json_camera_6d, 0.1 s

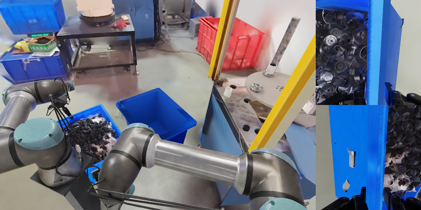R -313 352 1140, -23 1 97, -38 -92 -8, 35. L -686 103 1426, 48 82 32, -50 -5 87, 35. Camera 1236, 0 -75 -66
{"right": {"position": [-0.313, 0.352, 1.140], "rotation": [-0.899, 0.384, -0.211, -0.376, -0.923, -0.079], "gripper": 0.035}, "left": {"position": [-0.686, 0.103, 1.426], "rotation": [-0.721, 0.577, -0.383, -0.498, -0.049, 0.866], "gripper": 0.035}}

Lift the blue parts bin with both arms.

{"right": {"position": [-0.312, 0.351, 1.141], "rotation": [-0.899, 0.383, -0.210, -0.375, -0.924, -0.078], "gripper": 0.029}, "left": {"position": [-0.685, 0.100, 1.426], "rotation": [-0.721, 0.578, -0.382, -0.498, -0.049, 0.866], "gripper": 0.027}}
